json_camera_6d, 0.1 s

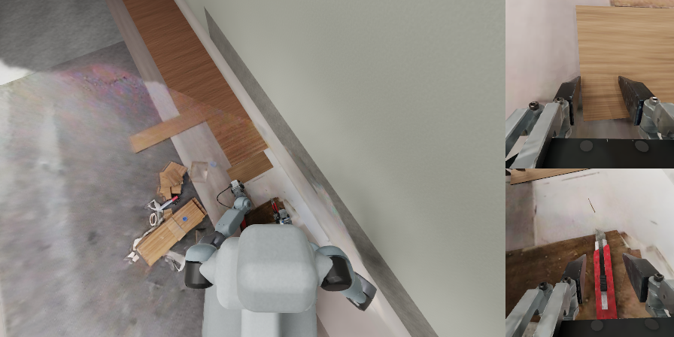R 161 269 1388, -22 -41 89, 95 -29 10, 41. L -124 99 1526, -22 -40 89, 90 -43 3, 41. Camera 1481, 0 -34 -94
{"right": {"position": [0.161, 0.269, 1.388], "rotation": [-0.216, -0.867, -0.449, 0.951, -0.291, 0.103], "gripper": 0.041}, "left": {"position": [-0.124, 0.099, 1.526], "rotation": [-0.368, -0.808, -0.460, 0.903, -0.428, 0.029], "gripper": 0.041}}

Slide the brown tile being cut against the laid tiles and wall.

{"right": {"position": [0.161, 0.269, 1.388], "rotation": [-0.215, -0.867, -0.450, 0.951, -0.290, 0.104], "gripper": 0.041}, "left": {"position": [-0.104, 0.090, 1.530], "rotation": [-0.368, -0.808, -0.460, 0.905, -0.425, 0.024], "gripper": 0.040}}
